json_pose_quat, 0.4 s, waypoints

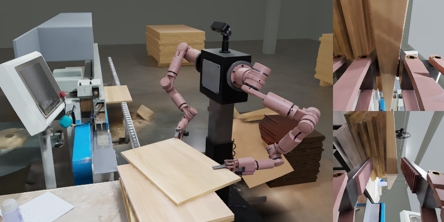R 320 145 139, 54 84 -1, 1 1 100, 45. L 267 522 145, 99 -12 1, -1 0 100, 15. Camera 935 1679 923, -32 -88 -34, -94 34 0
{"right": {"position": [0.320, 0.145, 0.139], "rotation": [0.198, 0.201, 0.681, 0.676], "gripper": 0.045}, "left": {"position": [0.267, 0.522, 0.145], "rotation": [0.531, 0.528, 0.467, 0.471], "gripper": 0.015}}

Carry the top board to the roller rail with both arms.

{"right": {"position": [0.343, 0.173, 0.139], "rotation": [0.194, 0.193, 0.682, 0.678]}, "left": {"gripper": 0.000}}
